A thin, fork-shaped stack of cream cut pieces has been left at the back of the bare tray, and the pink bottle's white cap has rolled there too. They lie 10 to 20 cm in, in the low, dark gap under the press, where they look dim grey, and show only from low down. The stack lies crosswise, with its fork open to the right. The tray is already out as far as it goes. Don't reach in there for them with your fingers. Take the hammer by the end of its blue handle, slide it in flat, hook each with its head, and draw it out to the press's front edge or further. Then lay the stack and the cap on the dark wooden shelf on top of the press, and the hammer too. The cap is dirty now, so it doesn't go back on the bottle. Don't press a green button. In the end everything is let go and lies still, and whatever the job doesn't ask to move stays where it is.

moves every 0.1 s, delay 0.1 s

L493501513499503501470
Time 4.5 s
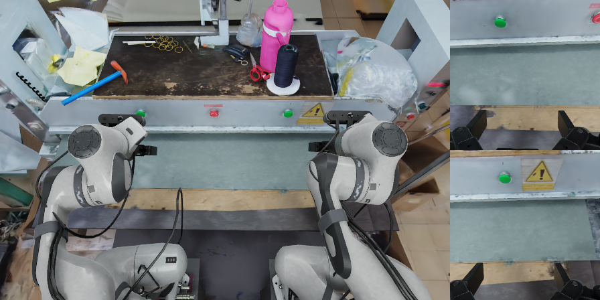C559 R579692364501588548600500496088e559646214 L424694365498589546600503498088e441647215

L486501526497506502470
L479502539496509503472
L480501538495508503482
L479501544494508504491
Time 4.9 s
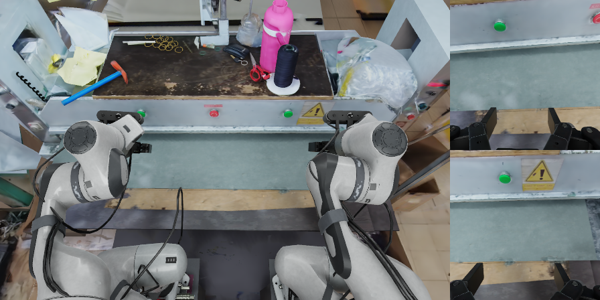C559 R579692364501588548600500496088e559646214 L421695369499589546600505493063e439643220

L479500547494509504500
L477499551494510505500
L481499544494509504500
L480499545494509504500
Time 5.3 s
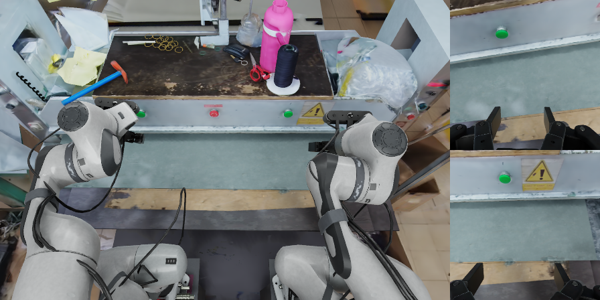C559 R579692364501588548600500496088e559646214 L415695379500591542599507485058e436632233

L478499547494510505500
L475498550495511505500
L479499544496509504500
L478500545495509505500
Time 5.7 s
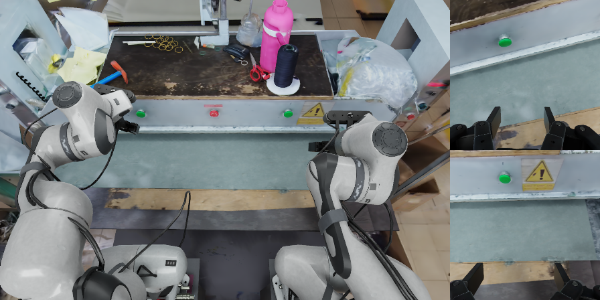C559 R579692364501588548600500496088e559646214 L409696390501592538597509475058e432625247

L479500547495510505500
L477499550495511505500
L481499543495509503500
L481499544494509503500
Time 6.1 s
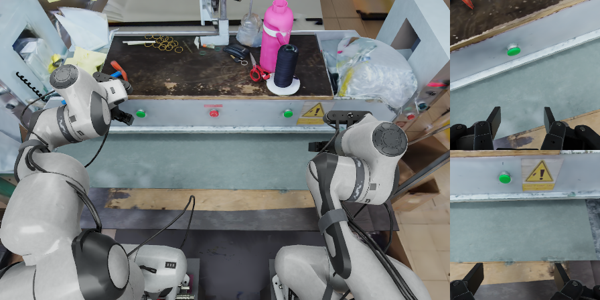C559 R579692364501588548600500496088e559646214 L402696401500594535593513467058e430621261

L482499545494509502500
L481499547493510502500
L484499540494509502500
L483499542493509502500
